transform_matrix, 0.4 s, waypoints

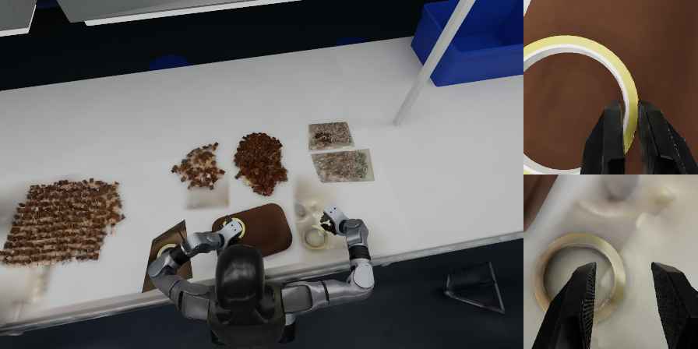R 289 -290 99, 46 40 -79, 64 -77 -1, 33. L 250 39 85, 32 -52 -79, -85 -52 0, 8. Camera -115 -48 1217, 49 -1 -87, -4 -100 -1
right matrix: 0.610 0.642 0.464 0.289 0.502 -0.766 0.400 -0.290 0.613 -0.011 -0.790 0.099; gripper: 0.033
left matrix: 0.411 -0.855 0.316 0.250 -0.677 -0.519 -0.522 0.039 0.610 0.001 -0.792 0.085; gripper: 0.008

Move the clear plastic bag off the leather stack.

right matrix: 0.610 0.642 0.464 0.289 0.503 -0.766 0.400 -0.290 0.613 -0.011 -0.790 0.099; gripper: 0.034
left matrix: 0.603 -0.658 0.451 0.381 -0.516 -0.753 -0.408 0.137 0.608 0.013 -0.794 0.067; gripper: 0.000
